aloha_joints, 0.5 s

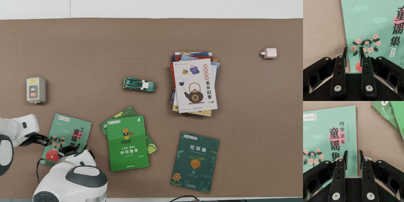R joints 55 45 14 -74 -29 127 100, 355 300 38, 28 9 -95, -29 -94 -18, 26. L joints 4 -7 0 -146 -6 128 32, 391 452 35, -18 -10 -98, -33 -93 16, 26. Camera 455 11 861, 11 0 -99, -1 -100 0
[0.065, -0.125, 0.001, -2.545, -0.104, 2.235, 0.556, 0.29, 0.967, 0.792, 0.241, -1.290, -0.502, 2.217, 1.749, 0.29]

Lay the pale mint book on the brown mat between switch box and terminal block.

[0.069, -0.093, 0.001, -2.511, -0.068, 2.200, 0.551, 0.30, 0.990, 0.810, 0.220, -1.262, -0.513, 2.188, 1.781, 0.30]
